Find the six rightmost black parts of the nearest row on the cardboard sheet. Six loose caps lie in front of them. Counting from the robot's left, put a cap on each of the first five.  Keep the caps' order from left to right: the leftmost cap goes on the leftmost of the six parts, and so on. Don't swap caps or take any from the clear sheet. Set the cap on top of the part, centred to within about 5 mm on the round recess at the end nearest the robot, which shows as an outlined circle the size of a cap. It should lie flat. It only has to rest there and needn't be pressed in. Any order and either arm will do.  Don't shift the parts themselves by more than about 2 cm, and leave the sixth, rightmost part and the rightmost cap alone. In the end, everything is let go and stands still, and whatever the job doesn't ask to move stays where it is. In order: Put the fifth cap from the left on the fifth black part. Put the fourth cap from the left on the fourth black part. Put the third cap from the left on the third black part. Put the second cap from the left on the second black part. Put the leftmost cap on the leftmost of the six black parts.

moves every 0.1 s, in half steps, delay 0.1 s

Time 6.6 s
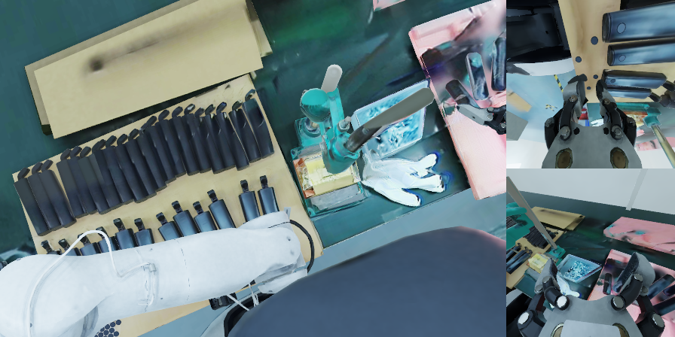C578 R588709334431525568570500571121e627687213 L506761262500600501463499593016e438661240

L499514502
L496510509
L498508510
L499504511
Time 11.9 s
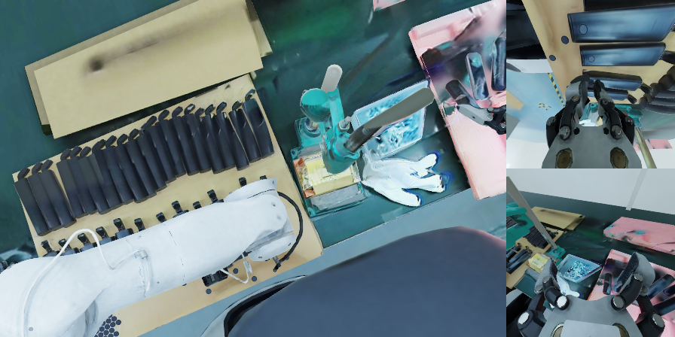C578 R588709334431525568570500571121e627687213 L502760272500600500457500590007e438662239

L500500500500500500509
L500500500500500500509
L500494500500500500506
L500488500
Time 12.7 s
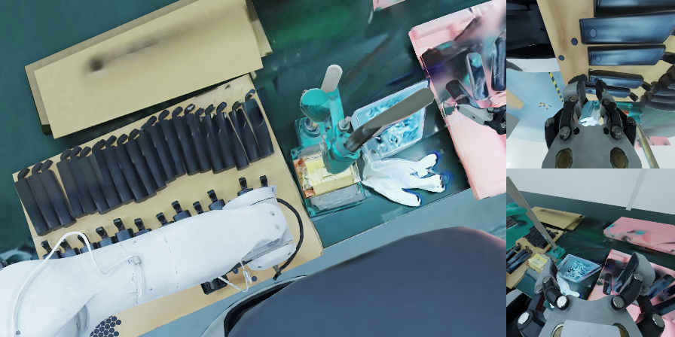C578 R588709334431525568570500571121e627687213 L501757267500600501457500590015e434661238

L490502440
L493502459
L495512469
L495518473
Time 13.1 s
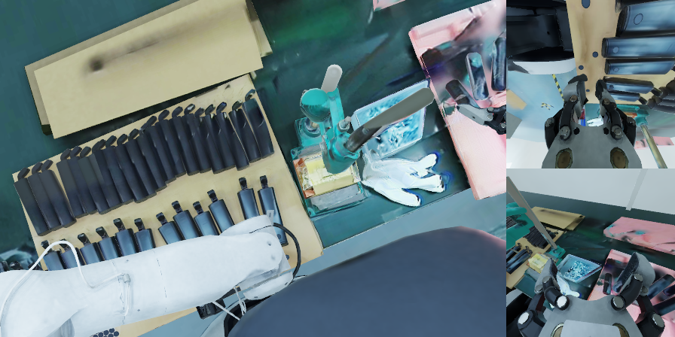C578 R588709334431525568570500571121e627687213 L500757258500600501457500590015e431662235

L497518474
L496514480
L497512483
L496512485
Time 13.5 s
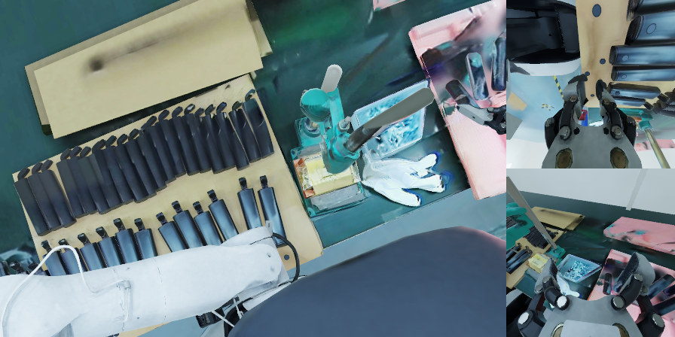C578 R588709334431525568570500571121e627687213 L500760255500600500457500590015e431663234

L496510485
L496512489
L498516495
L497512496
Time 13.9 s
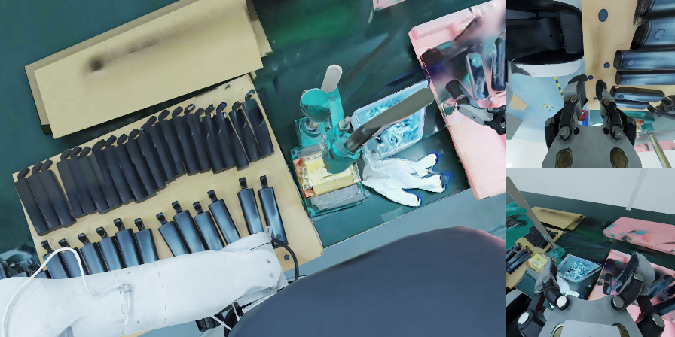C578 R588709334431525568570500571121e627687213 L500762254500600500457500590015e431664234

L497506496
L499502497
L499502497
L497502496
L497502496
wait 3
L499508497
L499514497
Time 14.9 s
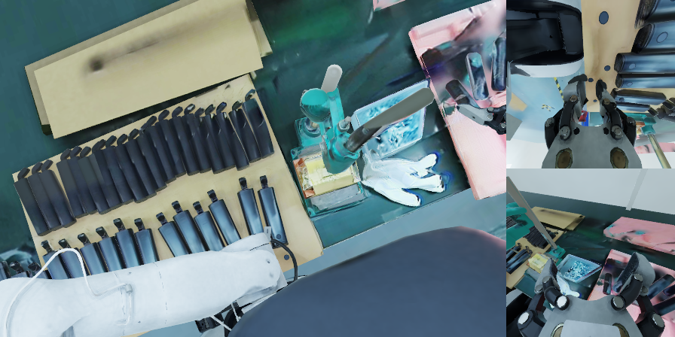C578 R588709334431525568570500571121e627687213 L500763253500600500457500590015e431665234

L499514497
L500508500
L500504500
hold
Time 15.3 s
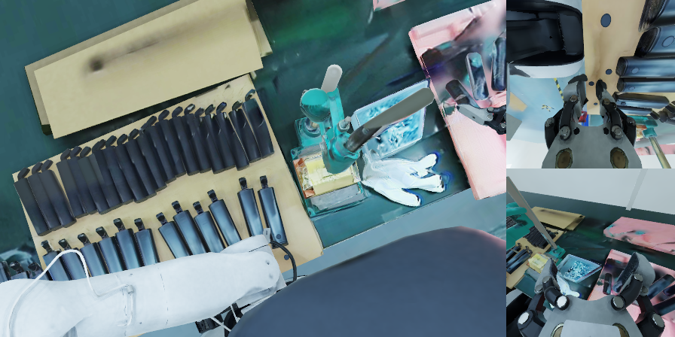C578 R588709334431525568570500571121e627687213 L499765253500600500457500590015e431665233

L500504500500500500491
L500504500500500500491
L499502502502498501495
hold
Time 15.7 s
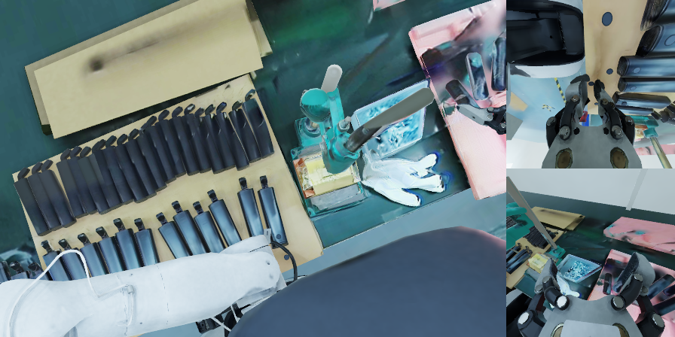C578 R588709334431525568570500571121e627687213 L500765253500600500457500590008e431665233

hold
hold
L498494499
L498484499
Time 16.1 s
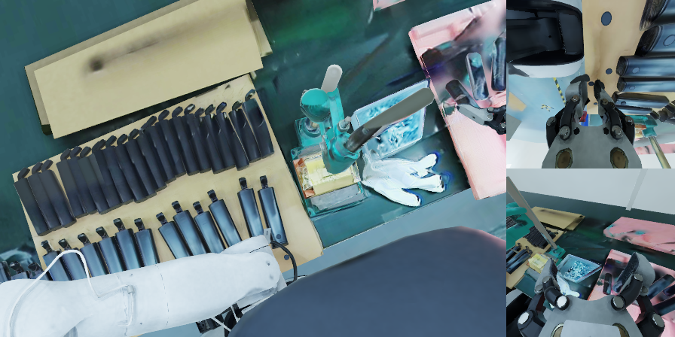C578 R588709334431525568570500571121e627687213 L499765253500600500457500590008e431665233

L491468515
L485458533
L479466550
L478480547
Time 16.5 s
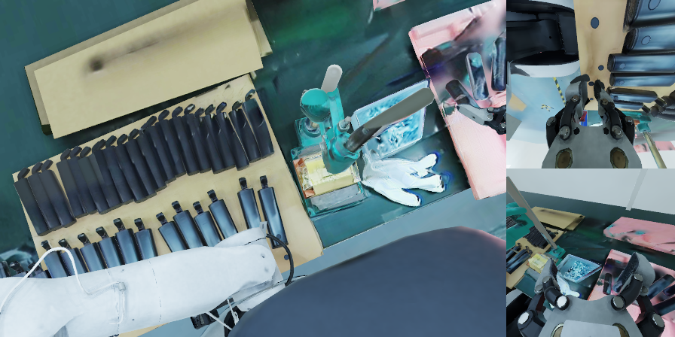C578 R588709334431525568570500571121e627687213 L496759258500600500457500590008e429661234

L478488543
L484490534
L492492523
L493496519
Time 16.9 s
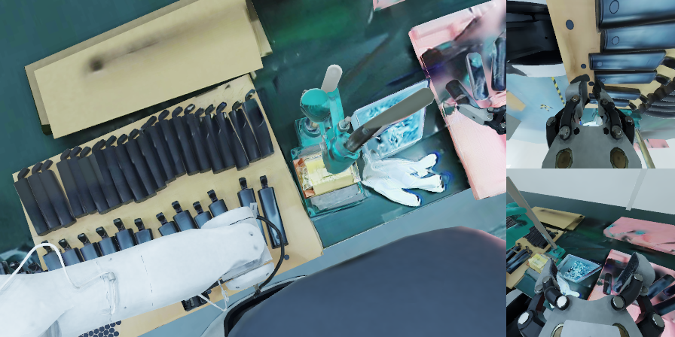C578 R588709334431525568570500571121e627687213 L493758263500600500457500590008e428660234

L493500519
L493500519
L496500518
L496500518
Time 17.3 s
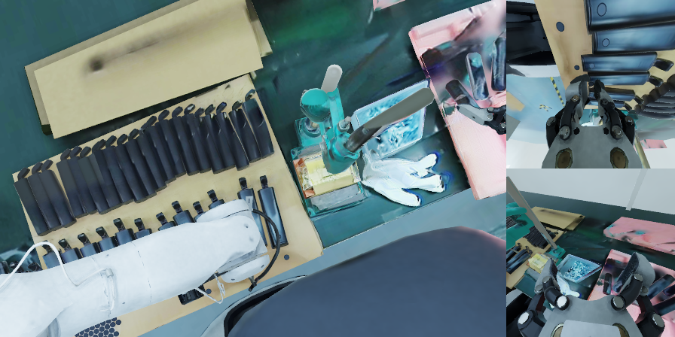C578 R588709334431525568570500571121e627687213 L491759266499600500457500590008e428659234

L498500514
L502502510
L504504506
L503502504
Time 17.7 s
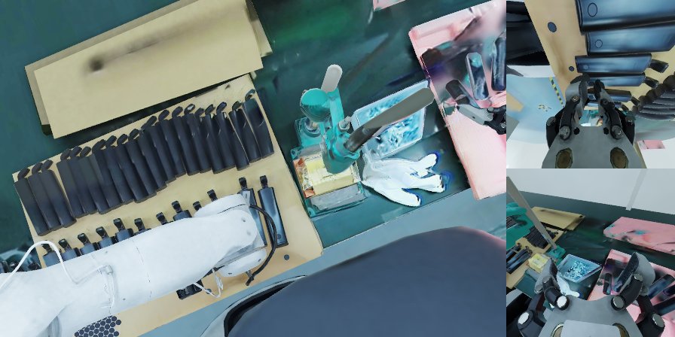C578 R588709334431525568570500571121e627687213 L491760267500600500456499590008e428659235

hold
L504498502
L504498502
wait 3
L502498501500500500508
L502498501500500500508
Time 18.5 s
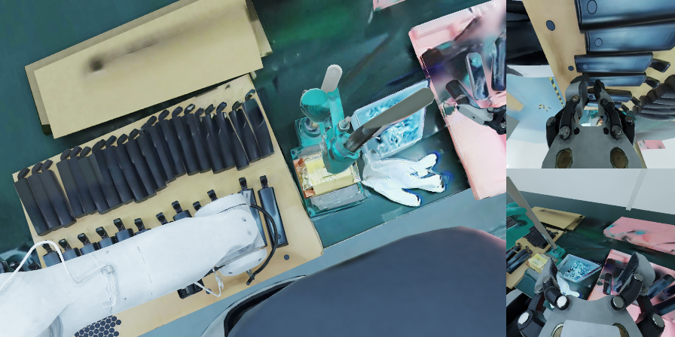C578 R588709334431525568570500571121e627687213 L491760267500600500457500590011e428660235

L500494500500500500506
L498488499
L499486497500504500507
L498488495500508500507
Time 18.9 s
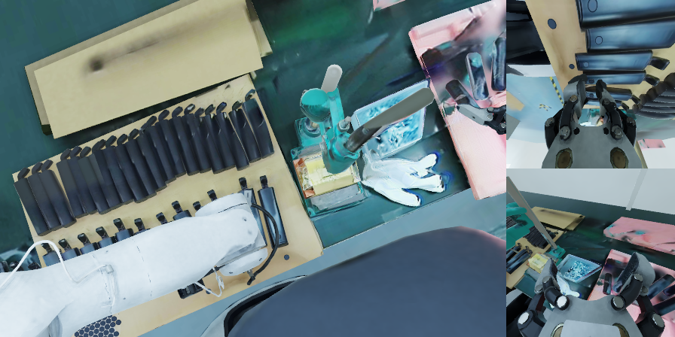C578 R588709334431525568570500571121e627687213 L491758267500600500458500591017e428659235

L499494488500516500500
L499498484500522500500
L498502477500528500500
L498502477499532502500
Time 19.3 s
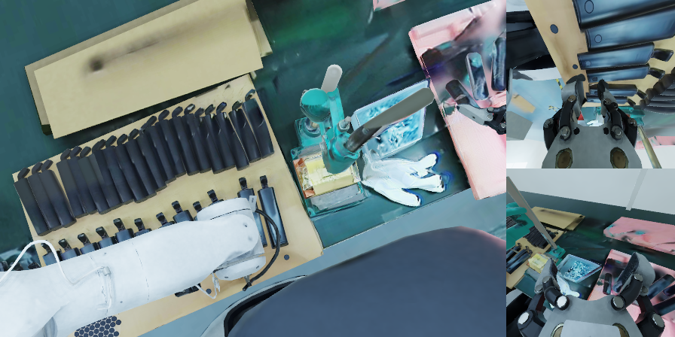C578 R588709334431525568570500571121e627687213 L492757265501600501472500596021e427657235

L498500472499534502500
L499500473500536500500e492498494
L500500471500536500500e492500494
L500502471500534500500
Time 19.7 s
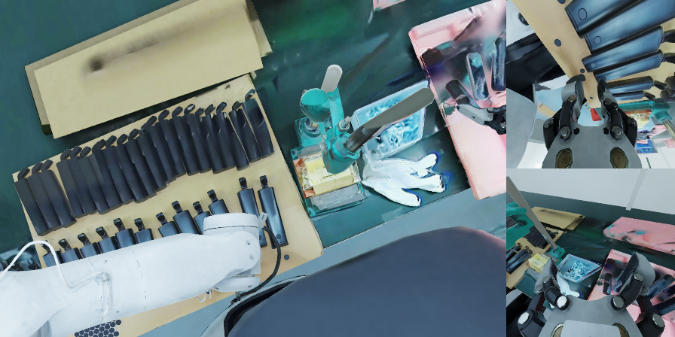C578 R588709334431525568570500571121e627687213 L492757260500600501497499600021e426656235

L501506474498530499500
L497508479499524502500
L496508485499518502500
L501506487500514500500
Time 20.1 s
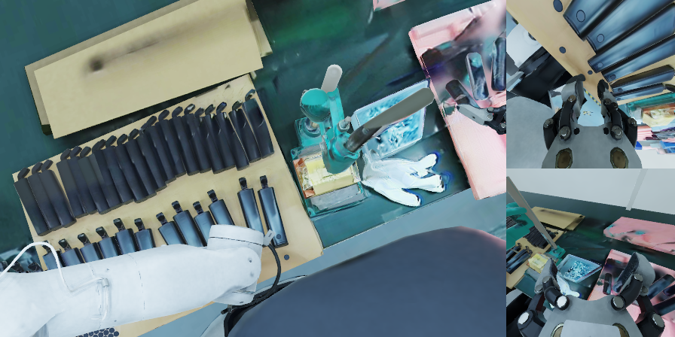C578 R588709334431525568570500571121e627687213 L492759256500600500515500599021e426655235

L501512494500506500500
L501516494
L497518496
L497518496
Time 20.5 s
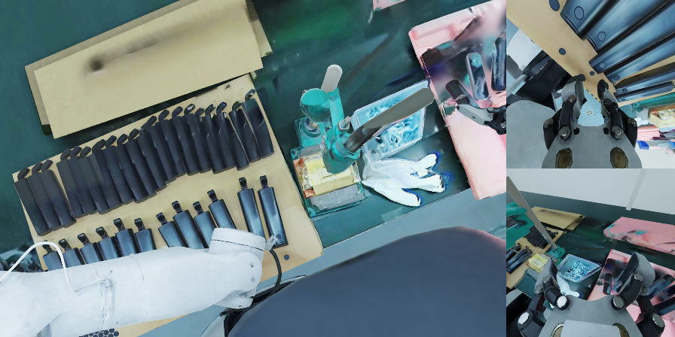C578 R588709334431525568570500571121e627687213 L492761256501600500518500598021e427656235

L497516496
L495516496
L493514497
L495510497
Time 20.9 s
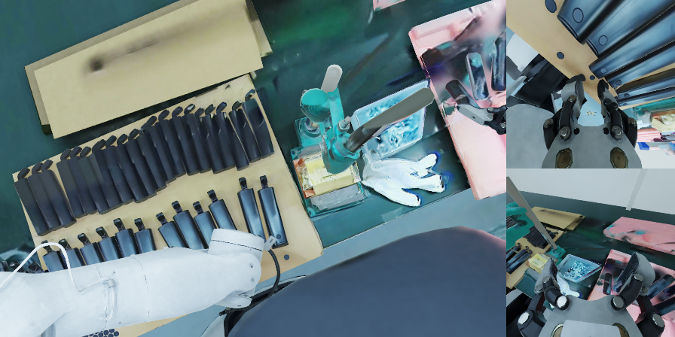C578 R588709334431525568570500571121e627687213 L492763256501600500518500598021e427657235

L496504498
hold
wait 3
L497504496
L497506496
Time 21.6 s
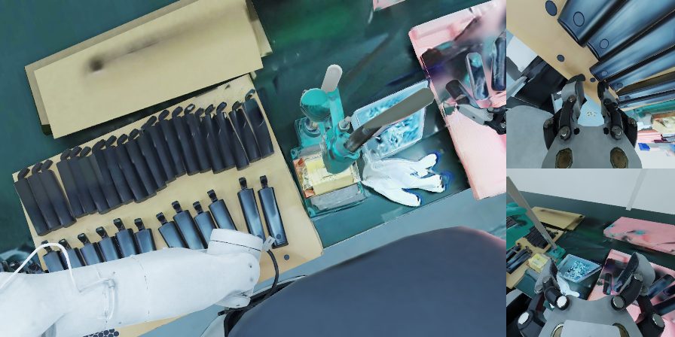C578 R588709334431525568570500571121e627687213 L491764256501600500518500598021e427658235

L497506496
L498508499
L498506499
hold
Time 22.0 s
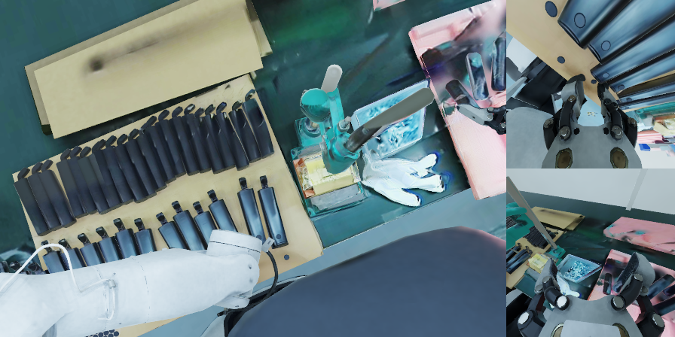C578 R588709334431525568570500571121e627687213 L491765255501600500518500598022e427658235

L498504499500500500484
L498504499500500500484
L498504499500500500491
hold
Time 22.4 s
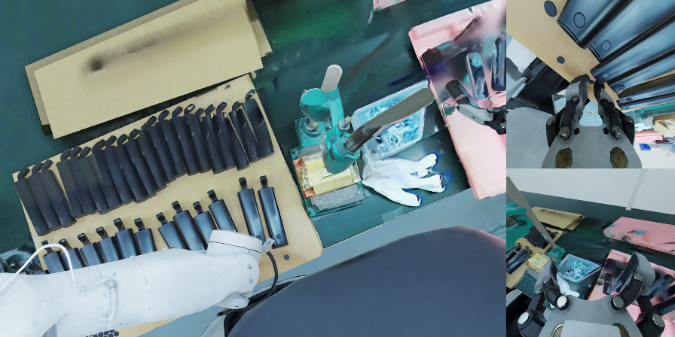C578 R588709334431525568570500571121e627687213 L491765255501600500518500598007e427658235

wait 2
L498492499
L498484499
L499468502
L500458504502498501500
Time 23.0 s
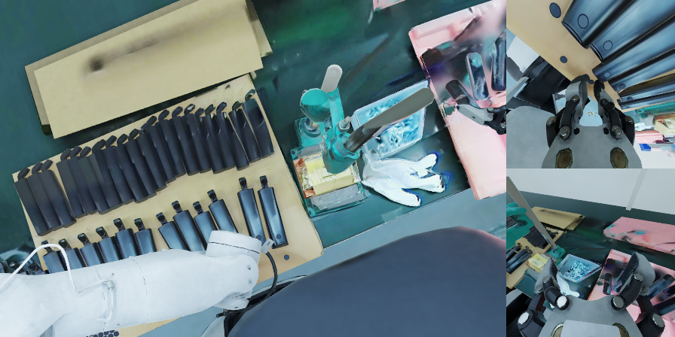C578 R588709334431525568570500571121e627687213 L491763254500600499518501598007e426657235

L497464512502492501500
L492476516501486498500
L484486524501480498500
L482492525502480501500
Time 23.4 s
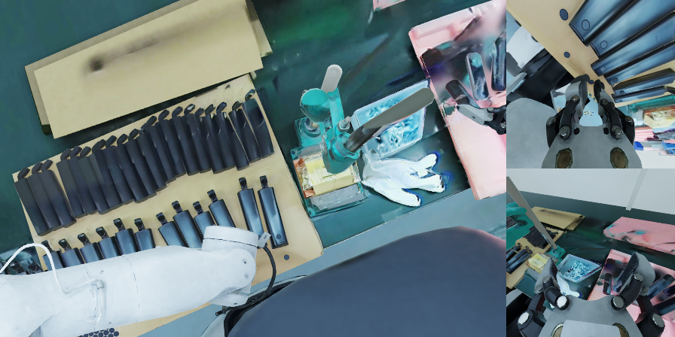C578 R588709334431525568570500571121e627687213 L489758257501600499509501600007e424654234

L484496524502482501500
L490498517500486500500
L491500514500490500500
L492504512501490498500e494512489
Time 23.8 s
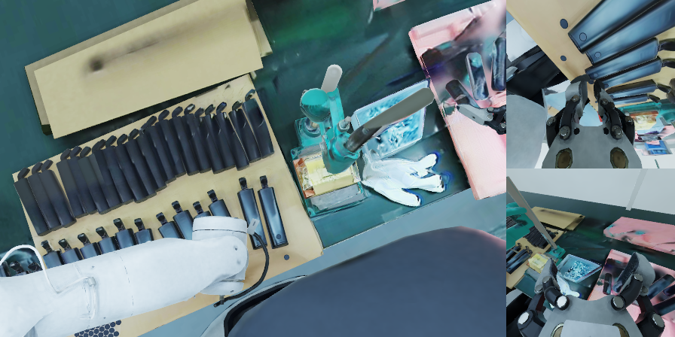C578 R588709334431525568570500571121e627687213 L487758260500600500500500600007e423655233

L492506512501490498500e494512489
L493506510500490500500
L497504507
L500506504
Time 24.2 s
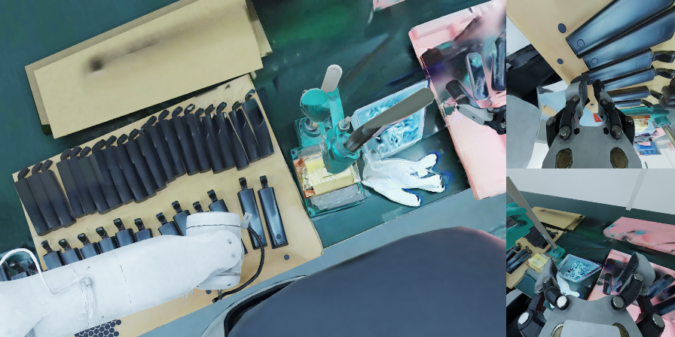C578 R588709334431525568570500571121e627687213 L485759261500600500494500600007e423656232

L504504502
hold
hold
hold
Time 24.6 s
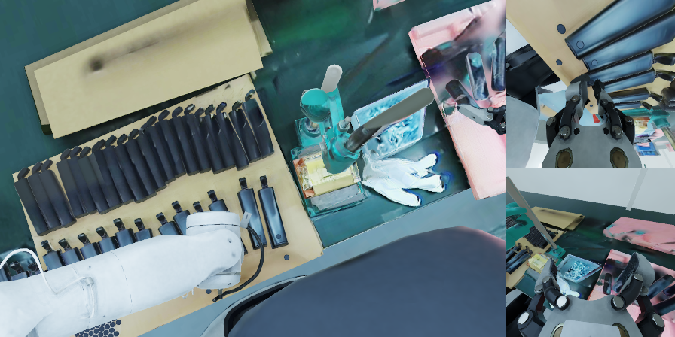C578 R588709334431525568570500571121e627687213 L485760262500600500493500600007e423657232

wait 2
L502498501500500500509
L502498501500500500509
L499492502500500500506
L499486502
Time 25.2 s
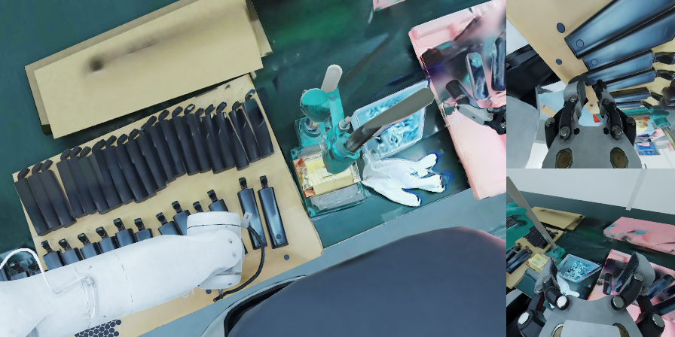C578 R588709334431525568570500571121e627687213 L486759262500600500493500600015e423656232

L495486496500496500500
L492488489500492500500
L487494476500484500500
L482498467500476500500
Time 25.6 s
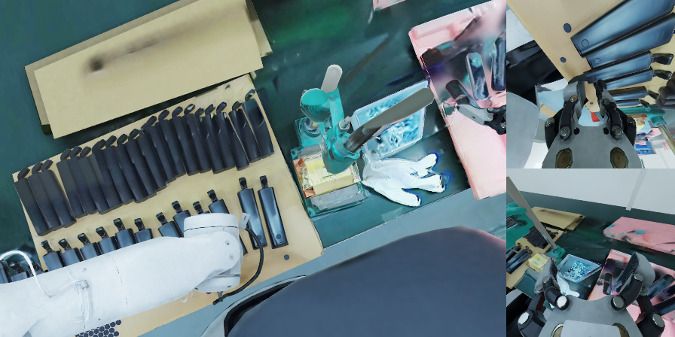C578 R588709334431525568570500571121e627687213 L484757260500600501487500599015e421656230

L478500457500472500500
L481500456500472500500
L488500470498482499500
L491510478498488499500
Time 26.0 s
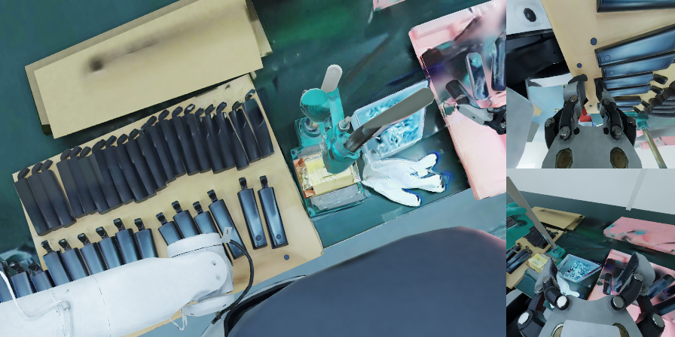C578 R588709334431525568570500571121e627687213 L481758253500600500470500595015e416657224

L491516482500488500500
L491518481498490499500
L493516481497492501500
L492514485499492502500
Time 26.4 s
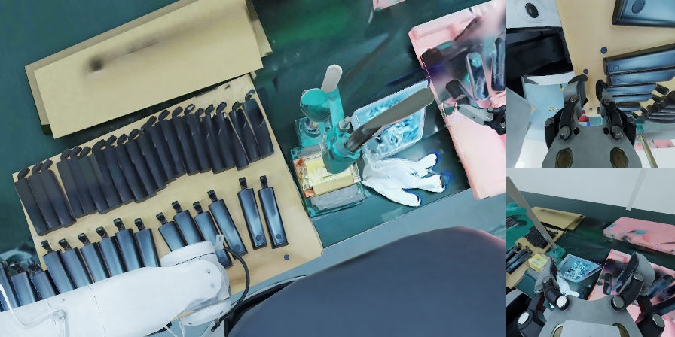C578 R588709334431525568570500571121e627687213 L480760250501600501463500593015e415659222

L492510489e496512485
L492510489498494499500e494512484
L494510489498492499500
L493510490500492500500
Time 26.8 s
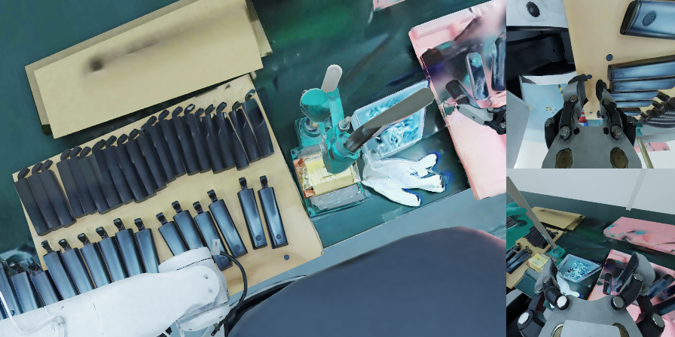C578 R588709334431525568570500571121e627687213 L479762248500600500458500591015e414660220

L494506493
L496504494
L498502495
L498502495
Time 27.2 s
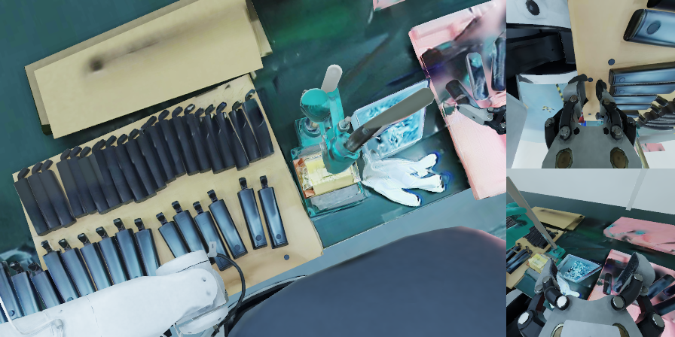C578 R588709334431525568570500571121e627687213 L478763247500600501457500590015e414661219

hold
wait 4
L500506500
L498512499
L498512499
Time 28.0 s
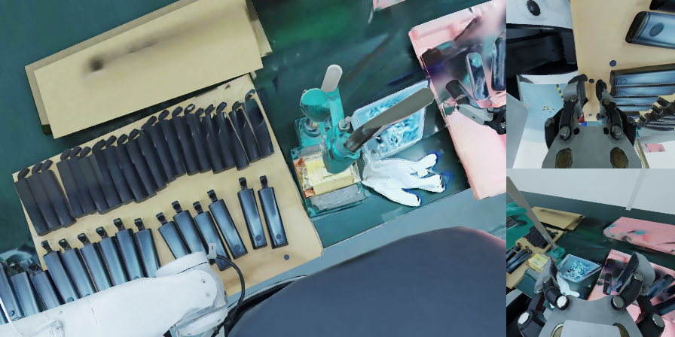C578 R588709334431525568570500571121e627687213 L478764247501600501457500590015e414661218

L500508500
L502504501
L500504500
L500504500500500500491
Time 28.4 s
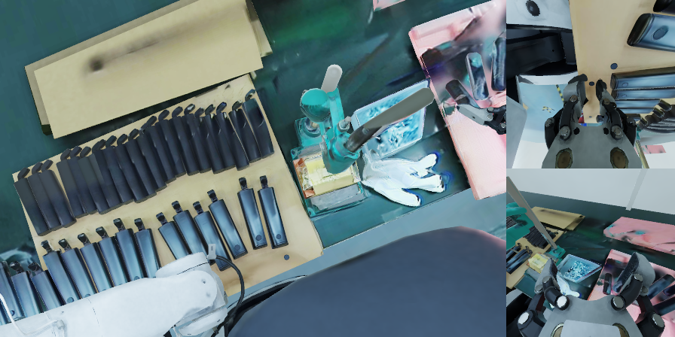C578 R588709334431525568570500571121e627687213 L478765247501600500457500590015e414662218

L500502500500500500491
L499502502499500502495
hold
hold
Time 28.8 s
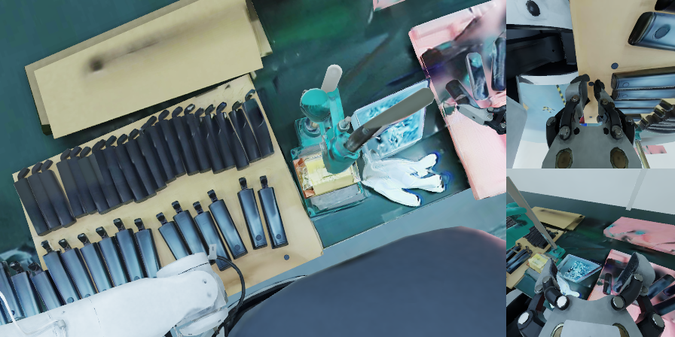C578 R588709334431525568570500571121e627687213 L478765247500600500457500590008e415662219

hold
L499492502
L499484502
L496468518
L495458535
